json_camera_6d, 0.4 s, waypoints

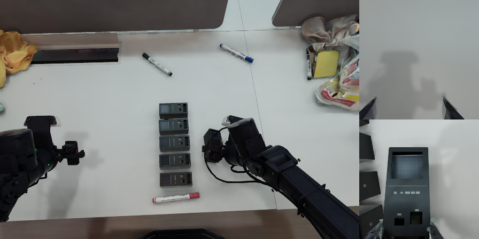R 116 95 702, -32 4 95, 93 21 30, 39. L -316 71 631, -2 -23 97, 100 -3 1, 60. Camera 756, 1 -38 -93
{"right": {"position": [0.116, 0.095, 0.702], "rotation": [0.192, -0.976, 0.105, 0.929, 0.215, 0.301], "gripper": 0.039}, "left": {"position": [-0.316, 0.071, 0.631], "rotation": [-0.024, -0.974, -0.226, 1.000, -0.026, 0.010], "gripper": 0.060}}

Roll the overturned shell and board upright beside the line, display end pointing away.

{"right": {"position": [0.109, 0.108, 0.721], "rotation": [0.016, -0.965, -0.260, 0.997, -0.003, 0.072], "gripper": 0.000}, "left": {"position": [-0.316, 0.072, 0.631], "rotation": [-0.023, -0.974, -0.225, 1.000, -0.025, 0.009], "gripper": 0.061}}
